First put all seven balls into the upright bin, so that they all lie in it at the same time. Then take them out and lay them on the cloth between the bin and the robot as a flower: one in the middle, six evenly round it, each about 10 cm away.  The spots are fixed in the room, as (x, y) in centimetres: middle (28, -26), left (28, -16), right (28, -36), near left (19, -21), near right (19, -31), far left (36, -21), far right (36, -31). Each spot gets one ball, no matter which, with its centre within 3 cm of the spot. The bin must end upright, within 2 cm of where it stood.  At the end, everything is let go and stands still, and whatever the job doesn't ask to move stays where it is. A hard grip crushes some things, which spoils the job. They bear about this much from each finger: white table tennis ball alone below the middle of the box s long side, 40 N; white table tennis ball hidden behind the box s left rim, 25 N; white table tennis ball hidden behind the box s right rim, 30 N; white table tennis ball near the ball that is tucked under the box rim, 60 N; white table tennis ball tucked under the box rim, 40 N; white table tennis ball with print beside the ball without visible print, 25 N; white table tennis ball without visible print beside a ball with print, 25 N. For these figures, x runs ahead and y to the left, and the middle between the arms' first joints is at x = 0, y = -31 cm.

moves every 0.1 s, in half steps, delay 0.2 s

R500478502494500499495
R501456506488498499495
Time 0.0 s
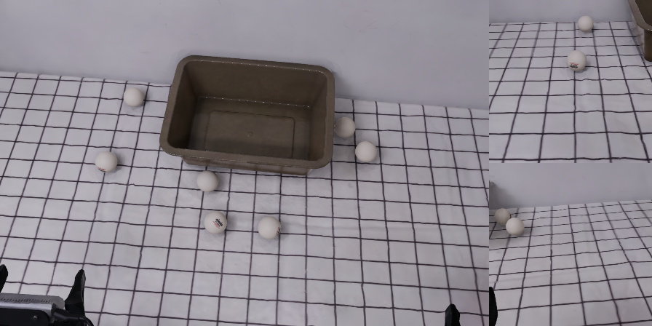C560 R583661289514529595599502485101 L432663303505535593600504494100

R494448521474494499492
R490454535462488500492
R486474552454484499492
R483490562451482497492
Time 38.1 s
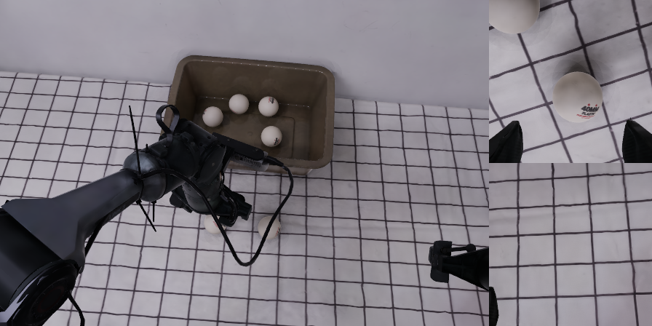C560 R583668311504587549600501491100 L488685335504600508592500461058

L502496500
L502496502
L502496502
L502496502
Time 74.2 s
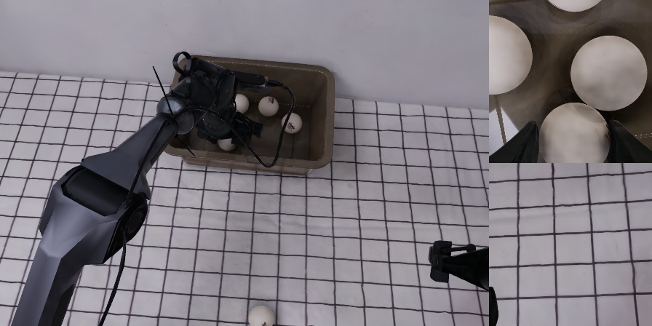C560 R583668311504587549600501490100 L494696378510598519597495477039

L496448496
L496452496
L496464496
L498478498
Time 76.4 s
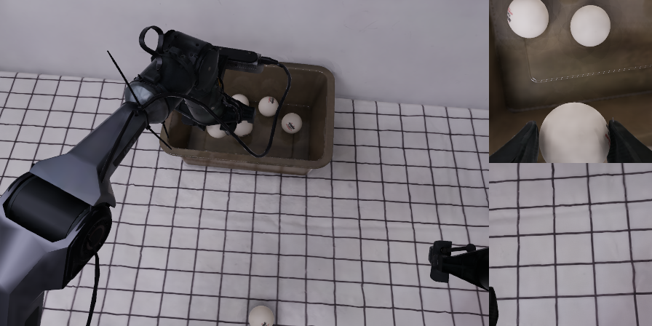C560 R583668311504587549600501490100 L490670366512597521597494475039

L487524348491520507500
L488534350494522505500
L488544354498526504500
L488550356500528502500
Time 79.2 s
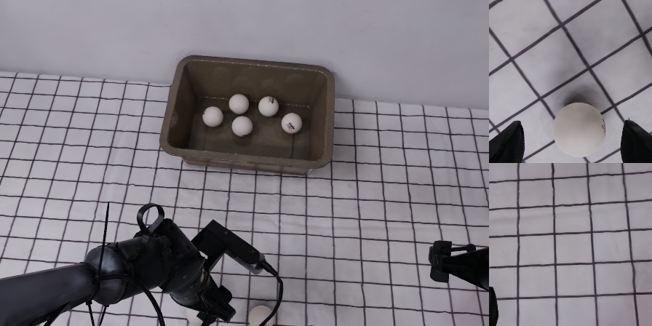C560 R583668311504587549600501490100 L485686303509599508581498441056

L520428661517476494500
L518446663516480498500
L518456663516482498500
L518468665518484498500
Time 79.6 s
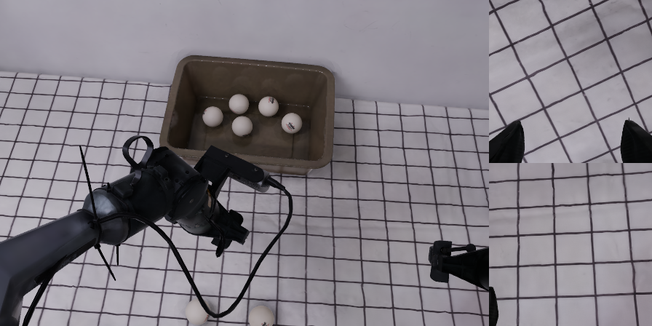C560 R583668311504587549600501490100 L490673328513597520588498452056

L518478667518486498500
L520500667518488498500
L520518665518490498500
L517544635514492498500
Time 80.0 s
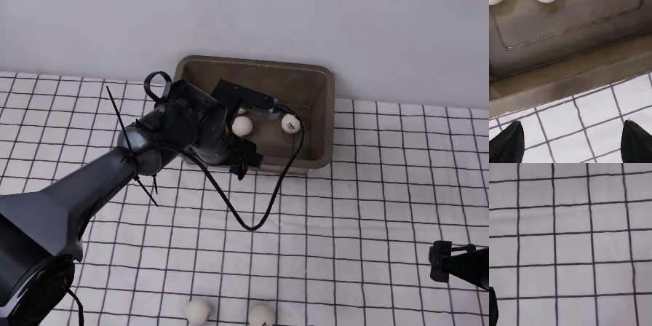C560 R583668311504587549600501490100 L495670359513594533592500461056

L514562605510496501500
L509558567508498501500
L511544547506500499500
L507514529506500497500
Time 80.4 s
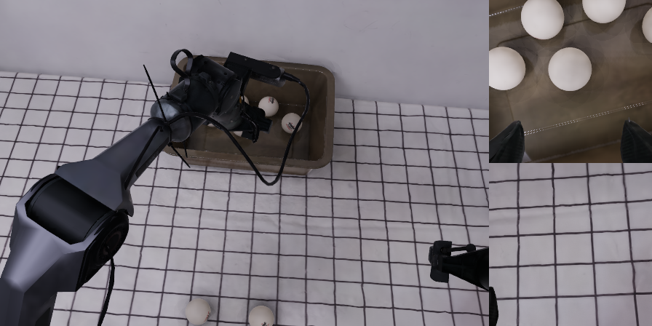C560 R583668311504587549600501490100 L498680376512592537593502464056

L502494520506500497500
L500482514506500497500
L500480514506500497500
L500480514506500497500
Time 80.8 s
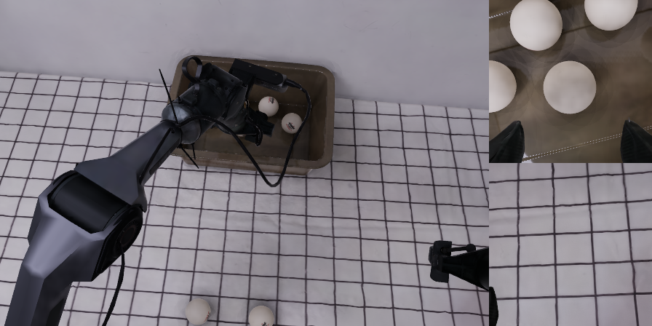C560 R583668311504587549600501490100 L499686379511592537593503464056

L497482512506500497500
L497486510
L499490506
L500492502
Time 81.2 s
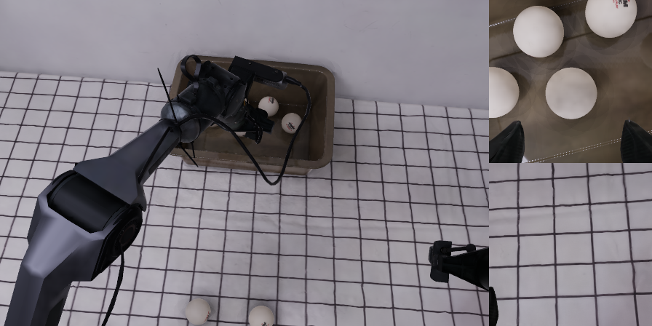C560 R583668311504587549600501490100 L499685380512592538593503464056

L500492502
L502494500
L500496500
hold
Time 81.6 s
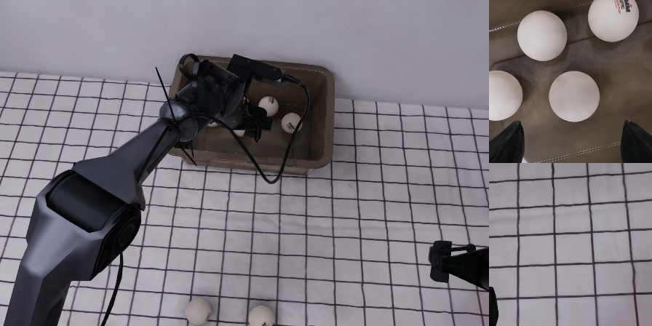C560 R583668311504587549600501490100 L499684381512591539593503464056

hold
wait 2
L501526512500498500496
L505550526
L507564531
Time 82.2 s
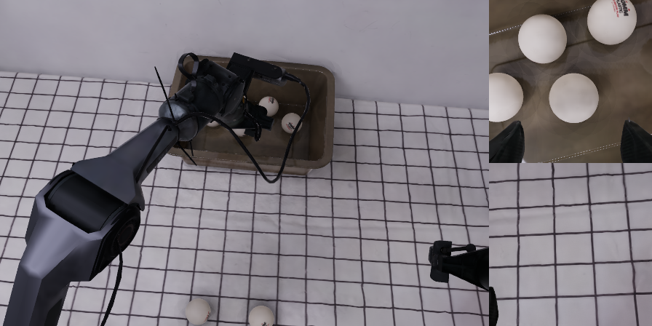C560 R583668311504587549600501490100 L499684381513591540593503464055

L505572530
L502560522
L502546516
L503528510500500500495
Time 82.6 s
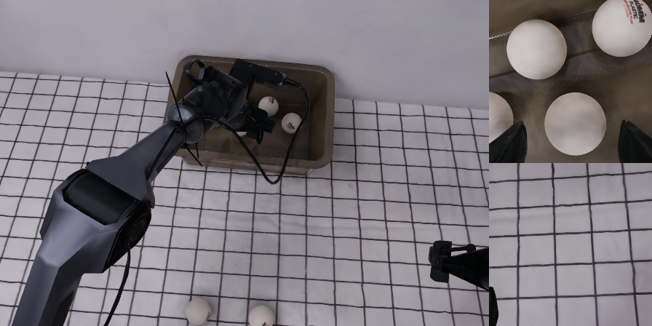C560 R583668311504587549600501490100 L500692385513591540593503464053

L504516504500500500495
L504508502500500500492
L504506502500500500492
L502506500500500500492
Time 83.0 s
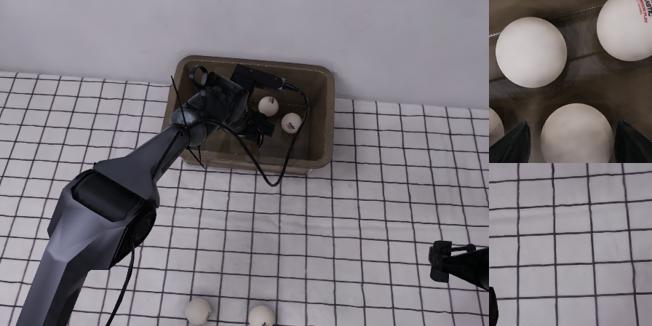C560 R583668311504587549600501490100 L501696386513591540593503464047

L502508500500500500492
L502510500498500502492
L502510498498500502492
L500508498498500502495
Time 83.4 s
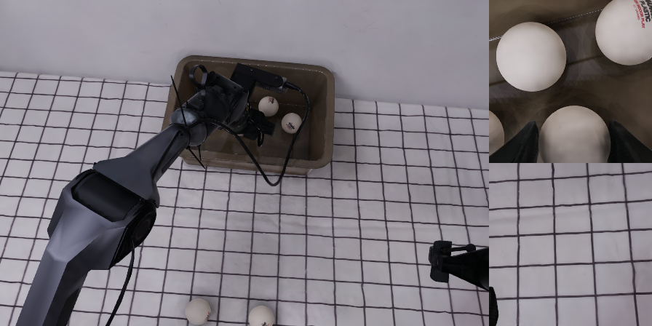C560 R583668311504587549600501490100 L501696387513591540593503464039

L499508494496500502495
L499478494496500500506
L499448492
L499452494
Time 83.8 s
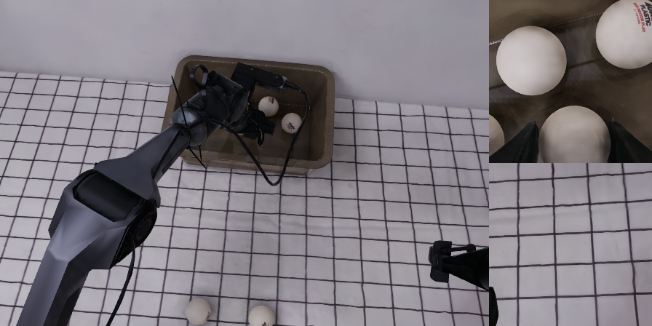C560 R583668311504587549600501490100 L501696387513591540593503464038

L502464498
L502476500
L502486498
L502486498
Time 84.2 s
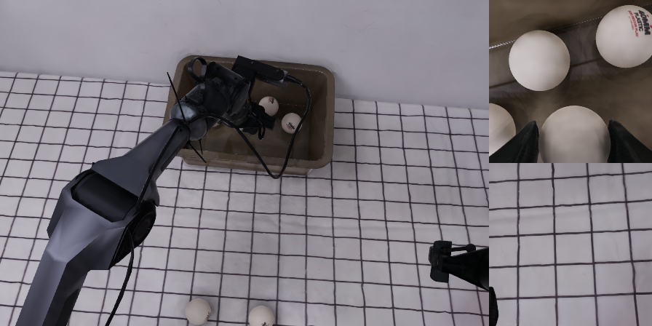C560 R583668311504587549600501490100 L500692387511591539593504464039

L502486498
L502488498
L502492500
hold
hold
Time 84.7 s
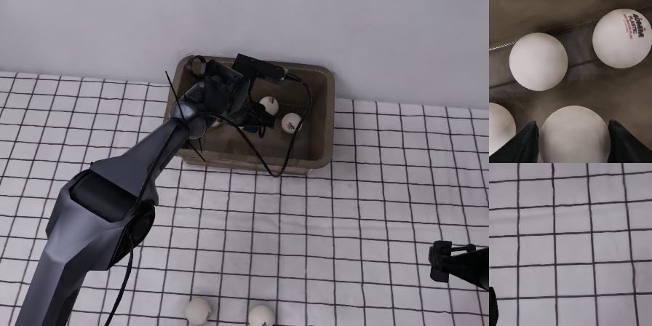C560 R583668311504587549600501490100 L501690387512591539593503464039

hold
hold
L499470492
L498440482
L504404449500502498500
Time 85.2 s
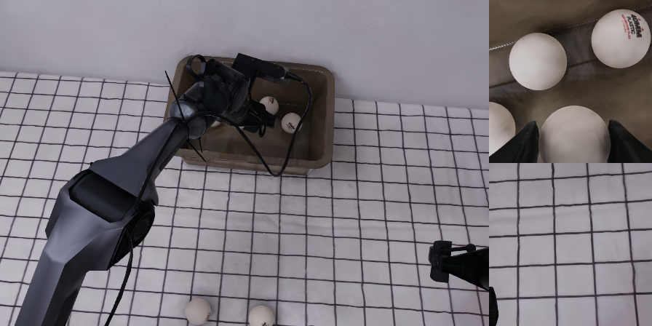C560 R583668311504587549600501490100 L501690386512591539593503464039

L511384420498506496500
L529412380492512499500
L544444352486518502500
L554490335480524504500
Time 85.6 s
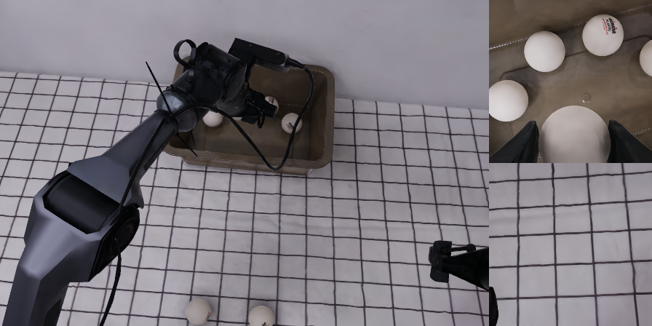C560 R583668311504587549600501490100 L501673379514591540593502463039

L558518331478524504500
L556540335478526504500
L557552339480526504500
L560564349484526504500
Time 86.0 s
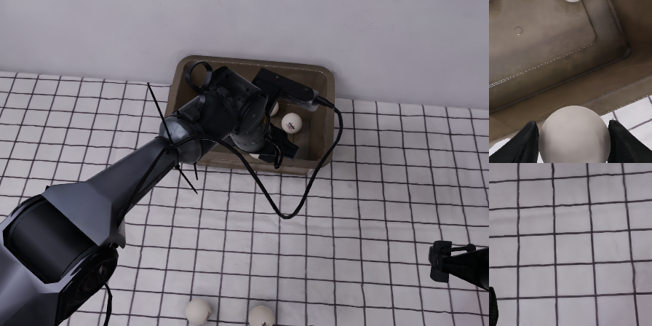C560 R583668311504587549600501490100 L510669350517595527586499448039

L560574354484526504500
L553584377487524506500
L545588398489520505500
L531588432490512505500
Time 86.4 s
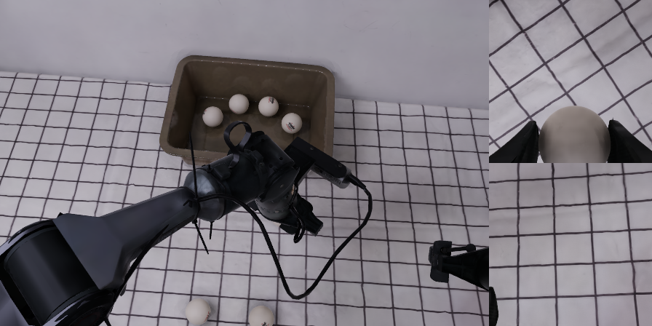C560 R583668311504587549600501490100 L519679325517597515576497435039

L519590456493506507500
L510576477495502507500
L505560489
L501542494
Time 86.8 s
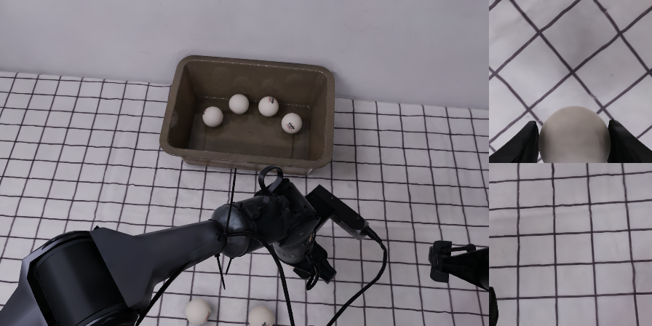C560 R583668311504587549600501490100 L523692316514599509572496431039

L502532496
L500524496498498502518
L499520494498498502518
L499516494498498502511
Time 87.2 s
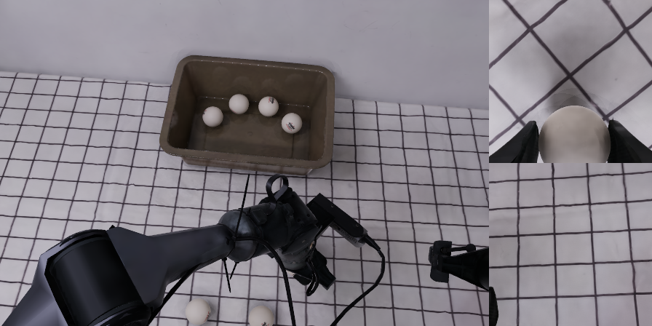C560 R583668311504587549600501490100 L523695316514599509572496430042

L500514496
L500514496
L500514496
L502510496
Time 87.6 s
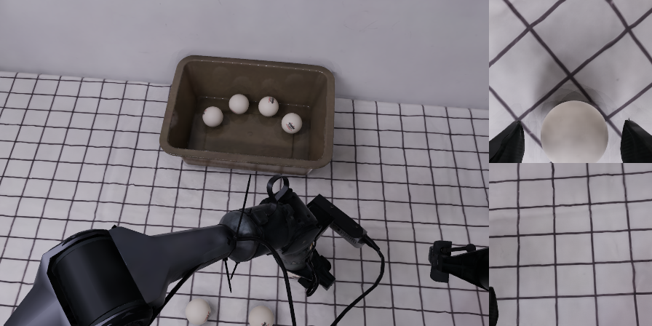C560 R583668311504587549600501490100 L523696316513599509572496431056

L498482502502500496500
L495456509503500494500
L490420537507500487500
L487394562508500483500
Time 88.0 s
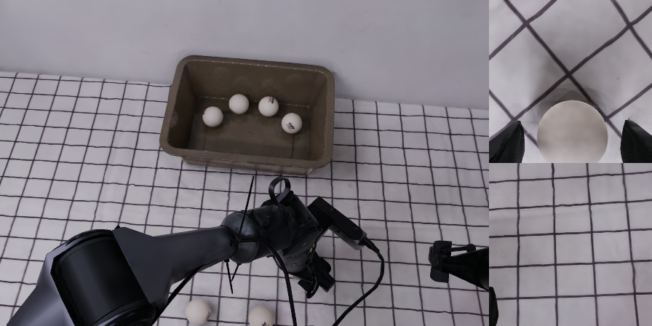C560 R583668311504587549600501490100 L523696315513599508572496431056

L479386603512500479495
L476388631515500476495
L477404653519504476500
L476418662522508477500
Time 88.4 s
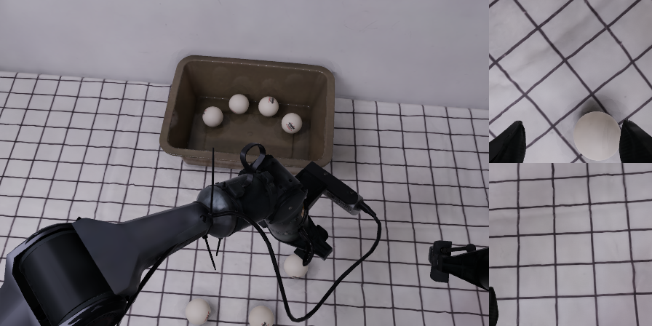C560 R583668311504587549600501490100 L522682327523596514573492432053

L478438667526512479500
L480458667528514481500
L488488668530514485500
L497510669533512486500
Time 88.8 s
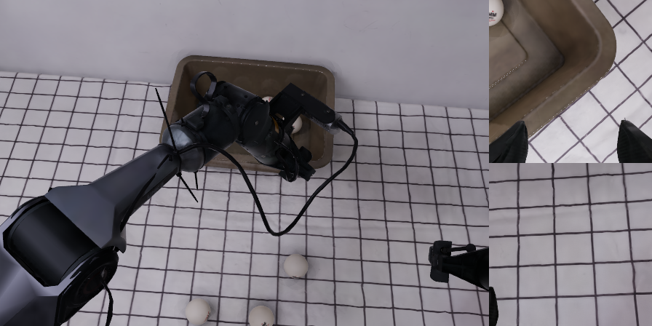C560 R583668311504587549600501490100 L519669355537589525570491429052

L509542638527510489500
L518568605521510492500
L521566560514508496500
L522554534510506497500
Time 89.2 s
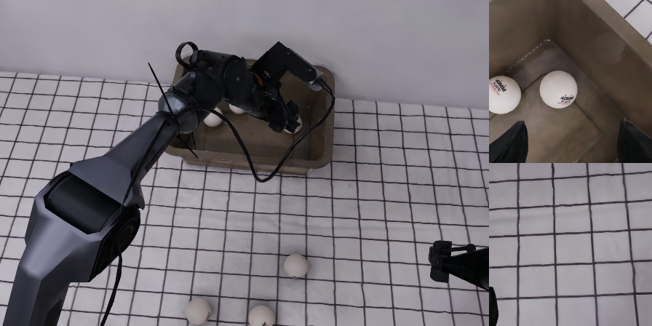C560 R583668311504587549600501490100 L519676382545582536565497424052

L514522517508504497500
L511496511508502497500
L507484507506502497500
L505484506
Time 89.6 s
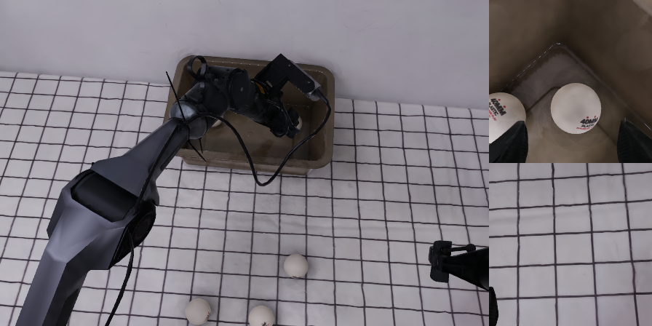C560 R583668311504587549600501490100 L521685385546581536563498423052

L505486506
L503486506
L502490504
L502494502
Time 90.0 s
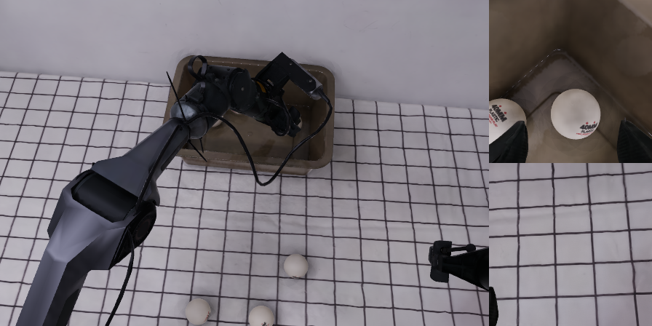C560 R583668311504587549600501490100 L522683385547580537563499422052

hold
hold
hold
hold
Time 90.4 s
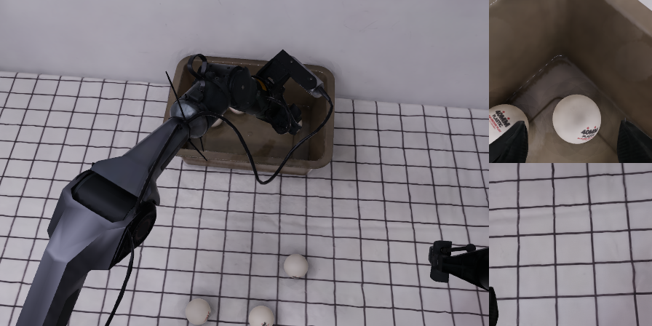C560 R583668311504587549600501490100 L522683386547580538563500422052

hold
L510528503
L521552506
L525566509
L523568510
L517550510
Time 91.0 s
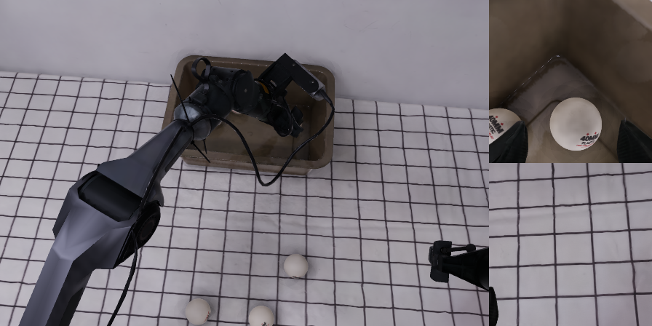C560 R583668311504587549600501490100 L524689386547580537562499422052

L511534511
L505514511504500498495
L499504510504498498495
L499498508504498498492
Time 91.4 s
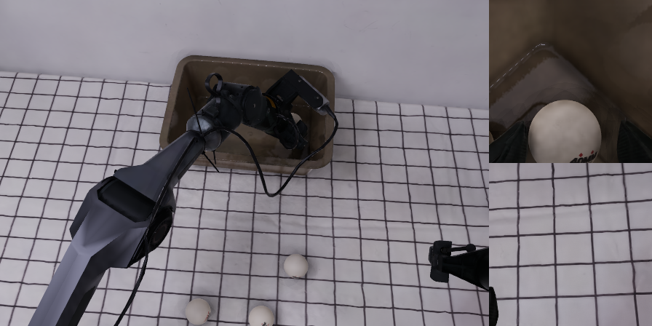C560 R583668311504587549600501490100 L526697387547581536562499421051

L499496506502498500492
L498498504502500500492
L498500502500500500492
L496500502500500500492
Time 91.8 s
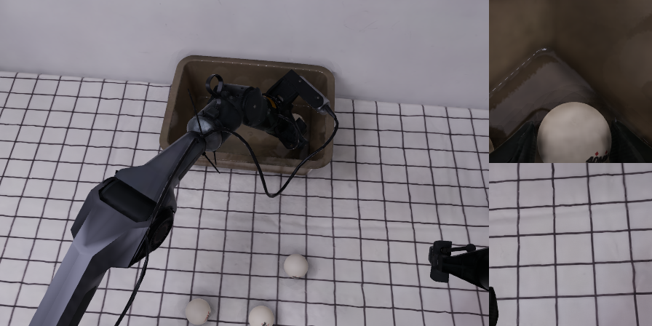C560 R583668311504587549600501490100 L527697387548580537562499421040

L496500502500498500492
L496500502500498500495
L498500502500500500506
L492474497
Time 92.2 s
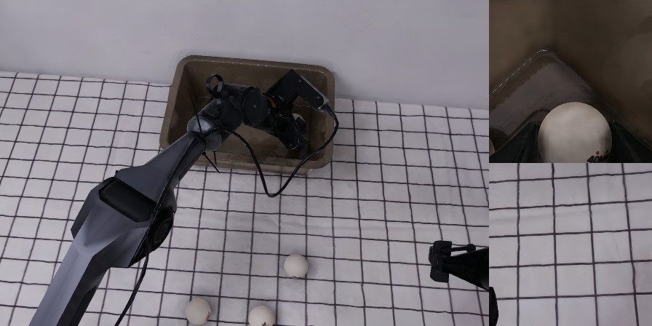C560 R583668311504587549600501490100 L527697387548580537562499421039

L485446492
L485452492
L491464493
L495488494
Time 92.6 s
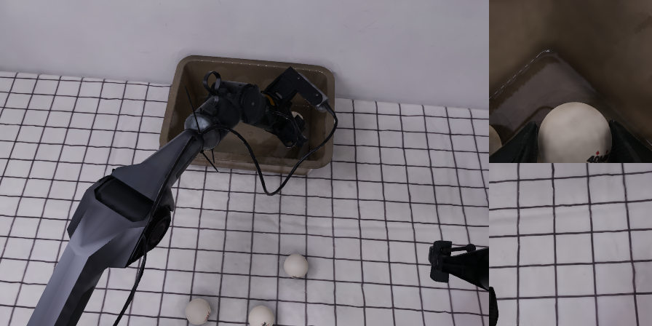C560 R583668311504587549600501490100 L526693387548579537562499422039

L495502492
L495502492
L497502494
L498498496
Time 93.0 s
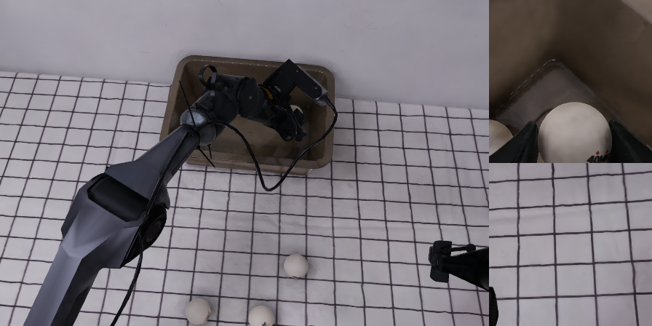C560 R583668311504587549600501490100 L525690387548579538562500422039

L500496498
L500496500
hold
hold
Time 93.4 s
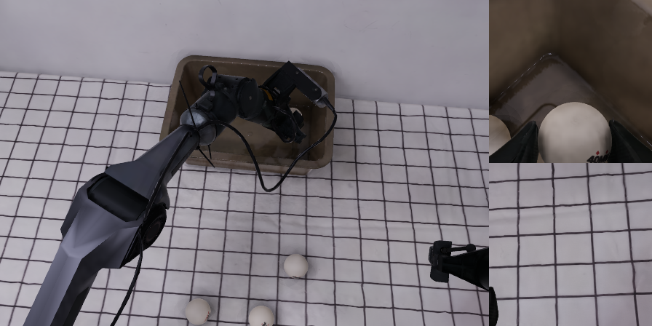C560 R583668311504587549600501490100 L525690386548580537562499421039

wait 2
L483476488496498502500
L465454478492496503500
L442422450485490506500
L428400431481482506500
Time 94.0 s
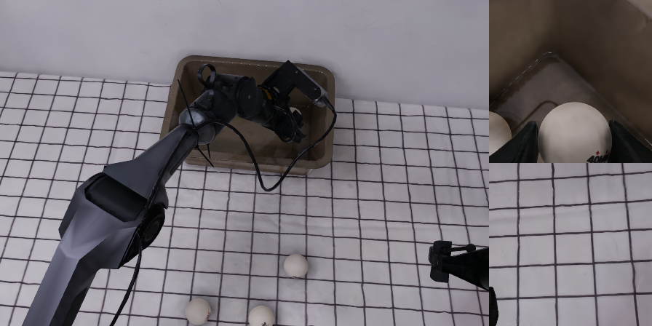C560 R583668311504587549600501490100 L524688385547580536562499421039

L424410398475478509500
L430428375473476511500
L438466356470476515500
L446496343468478518500
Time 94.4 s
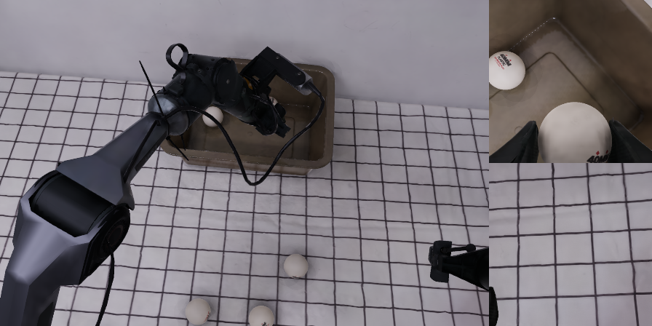C560 R583668311504587549600501490100 L512672373541585532569494428039

L458528338470480521500
L462546337470482523500
L471568346475486525500
L476584354477490527500
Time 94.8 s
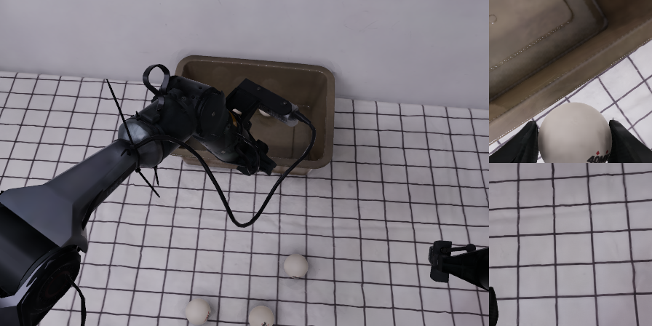C560 R583668311504587549600501490100 L503669348529593521578490438039

L483594379481494526500
L489598405484496522500
L498590444490498517500
L500586468494498515500
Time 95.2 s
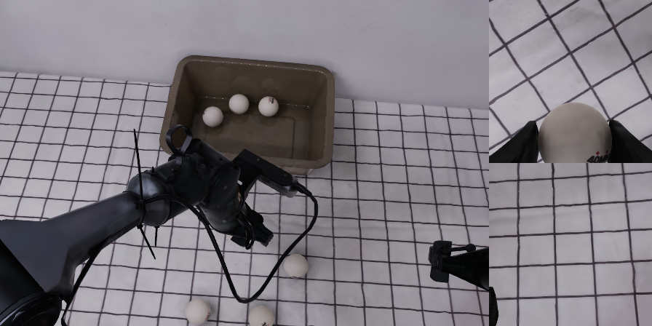C560 R583668311504587549600501490100 L499682323514599508582494443039

L503570488495498511500
L501556494497498508500
L502540500
L504530500
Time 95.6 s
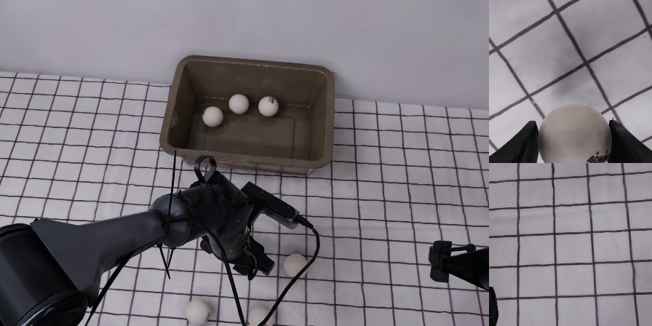C560 R583668311504587549600501490100 L498694317505600503583497444039

L504520500500500502518
L502516498500500502518
L502512498500500502510
L502512498
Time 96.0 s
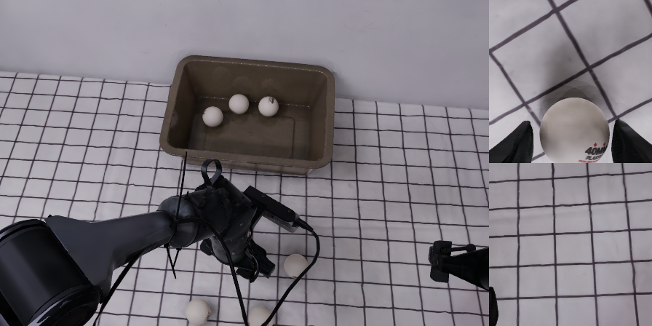C560 R583668311504587549600501490100 L498696318505600503583498445050

L502512498
L502512500
L500486502504498500500
L500460504508496497500
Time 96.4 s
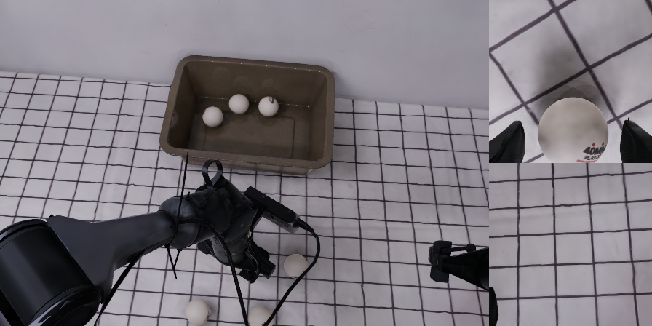C560 R583668311504587549600501490100 L498697317504600503583498445055

L496422533516484496500
L492394557520474498500
L487386600528456501500
L484388633535442504500
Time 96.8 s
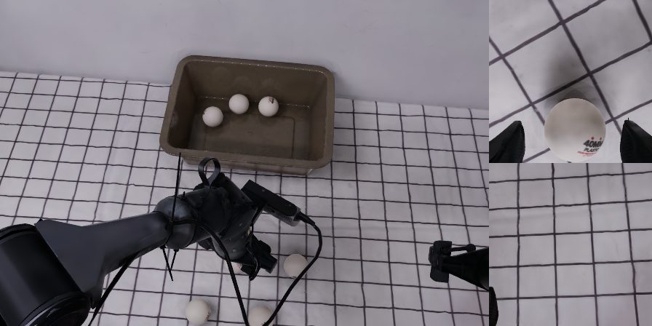C560 R583668311504587549600501490100 L499689321505599511586501450055

L477404655541430506500
L474422666543422509500
L469444670547418505500
L467458673550416500500
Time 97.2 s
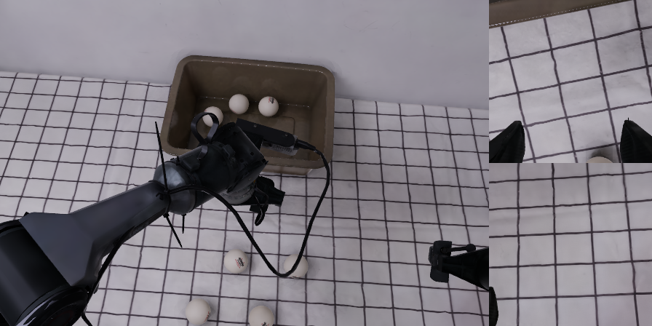C560 R583668311504587549600501490100 L498672345497594533598510483055

L461486673552420494500
L459508672553426492500
L457542638540442496500
L459564605528454501500
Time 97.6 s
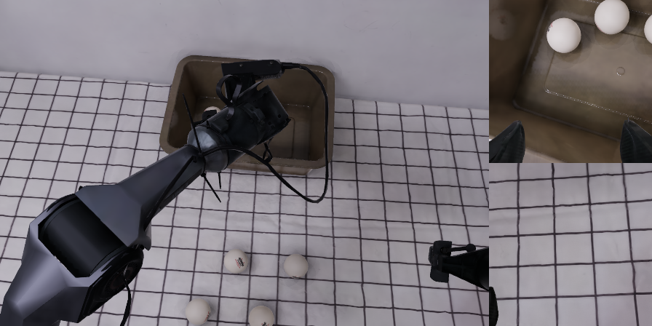C560 R583668311504587549600501490100 L495670374479582553596506528055

L467564562515470504500
L476552535509478505500
L484522516504488504500
L487500509502492502500
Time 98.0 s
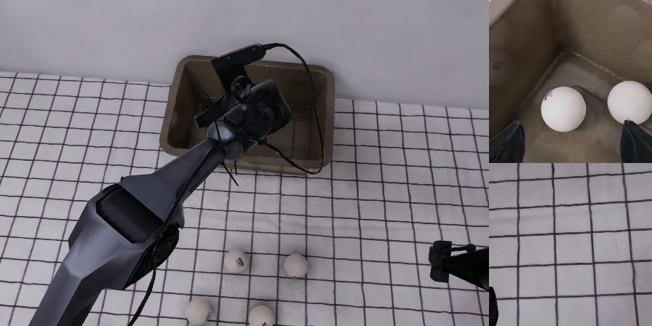C560 R583668311504587549600501490100 L491683388468575557589503546055

L489488505
L488486503
L488490501
L488492501
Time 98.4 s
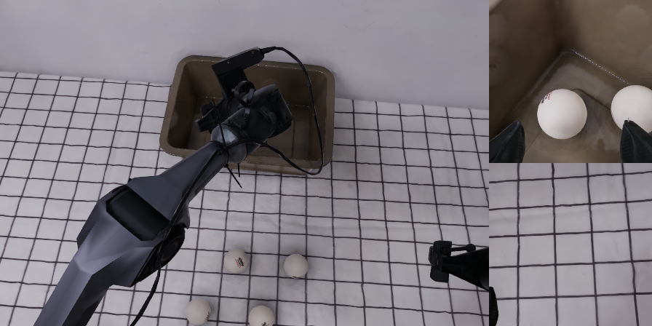C560 R583668311504587549600501490100 L491684388467575558588502548055

L490492503
L494492503
L496496500
hold
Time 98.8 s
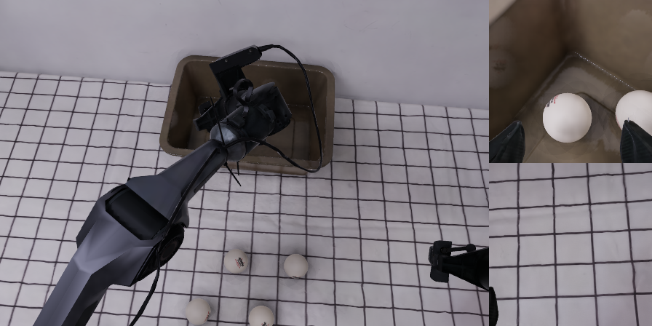C560 R583668311504587549600501490100 L490683389466575557587502549055

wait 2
L489526509
L480552516500496502500
L476566523
L481572524
